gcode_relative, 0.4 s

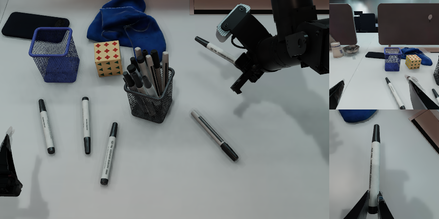R 468 -147 82, 47 37 -80, 75 -65 14, 14. L 247 291 159, 100 -3 -1, -3 -100 1, 88. Camera -24 -16 687, 53 3 -85, 1 -100 -2

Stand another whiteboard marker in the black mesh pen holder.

T1 G91 G1 X-42.2 Y4.3 Z39.9 A-20.7 B-4.0 C22.1 S0.0
